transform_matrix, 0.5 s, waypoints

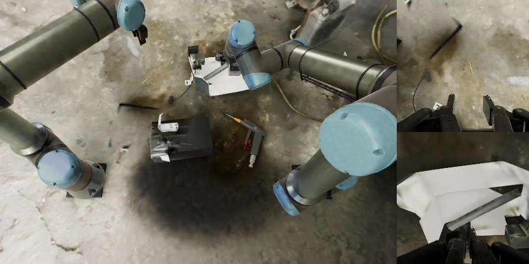R 469 -123 157, 40 1 -92, -3 100 0, 7. L 471 221 287, 0 0 -100, 80 60 0, 42. Camera -169 -2 976, 37 0 -93, 1 -100 0
right matrix: -0.915 -0.026 0.403 0.469 -0.025 1.000 0.008 -0.123 -0.403 -0.003 -0.915 0.157; gripper: 0.007
left matrix: -0.599 0.800 -0.004 0.471 0.800 0.599 0.001 0.221 0.004 -0.003 -1.000 0.287; gripper: 0.042

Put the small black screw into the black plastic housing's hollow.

right matrix: -0.915 -0.026 0.403 0.467 -0.025 1.000 0.006 -0.114 -0.403 -0.005 -0.915 0.140; gripper: 0.000
left matrix: -0.599 0.801 -0.005 0.471 0.801 0.599 0.002 0.221 0.005 -0.003 -1.000 0.288
